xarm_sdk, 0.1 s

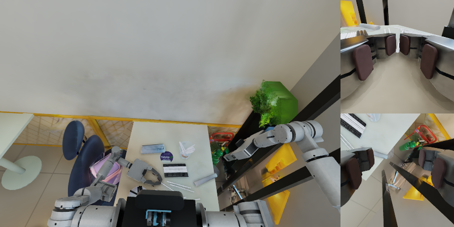R 387 -422 467, 31 -1 -95, 61 -76 21, 101. L 313 24 18, -36 -93 -10, -93 37 -4, 18. Camera -53 -19 1335, 64 0 -77, 4 -100 3
right.set_servo_cartesian([386.6, -422.2, 467.4, 167.7, -13.2, 41.5])
right.set_gripper_position(850)
left.set_servo_cartesian([312.9, 24.2, 17.6, -157.9, -83.9, -133.5])
left.set_gripper_position(154)

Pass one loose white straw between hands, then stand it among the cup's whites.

left.set_servo_cartesian([313.9, 25.8, 16.9, -158.3, -83.7, -133.6])
left.set_gripper_position(144)
